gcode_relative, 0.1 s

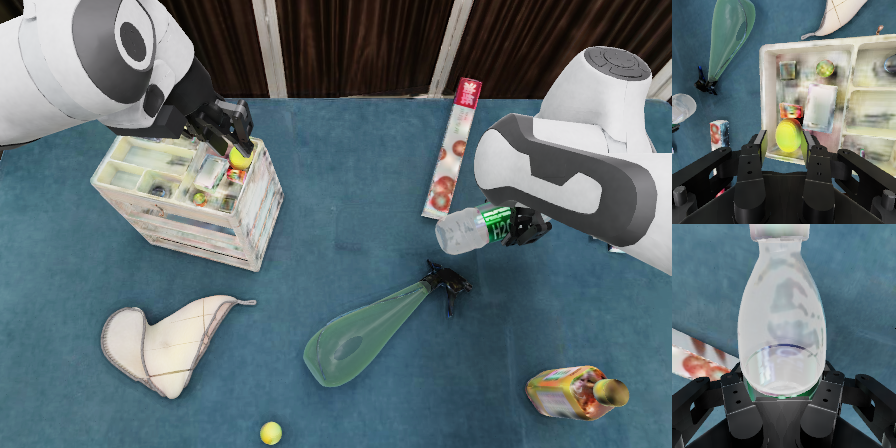R 487 -256 118, -16 8 -98, -94 -31 12, 59. L 525 158 267, -7 -32 -94, 22 92 -33, 35. Camera 176 -3 860, 37 2 -93, 4 -100 0

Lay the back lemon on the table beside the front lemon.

T1 G91 G1 X-0.2 Y0.0 Z-0.4 A0.0 B0.0 C0.0 S19.1
T2 G91 G1 X-0.1 Y0.4 Z-0.1 A0.0 B0.0 C0.0 S35.2
